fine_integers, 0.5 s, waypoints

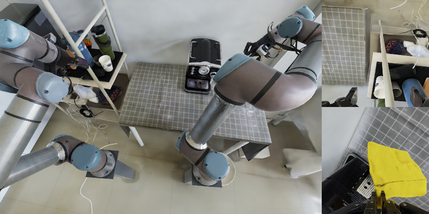R 604 -510 290, 5 46 -89, -86 -43 -28, 9. L 377 361 434, 49 -1 -87, 1 100 0, 88. Camera -107 -86 930, 49 6 -87, 7 -100 -4
60352,-50995,29005,-23277,13452,2616,880,37721,36076,43434,153,26281,-38,8754

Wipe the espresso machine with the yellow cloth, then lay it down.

60279,-50983,27991,-23411,12362,2697,0,37722,36075,43433,154,26282,-38,8760
